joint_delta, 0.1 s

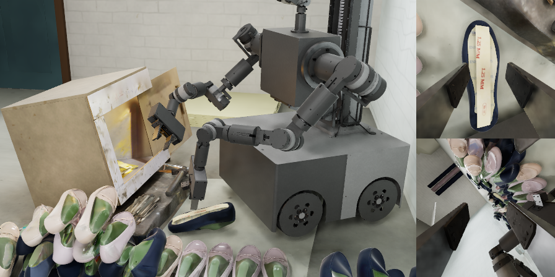R joints 137 -83 35 70 76 -28 -89, 540 -29 280, 44 85 -30, -65 7 -75, 50. L joints -123 -105 147 -53 -26 70 -40, 448 66 62, 6 -25 -97, -23 -95 23, 49. Camera 960 1612 909, -33 -88 -34, -94 35 0

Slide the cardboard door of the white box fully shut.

R497500498500500500498501 L490521499414488570475501
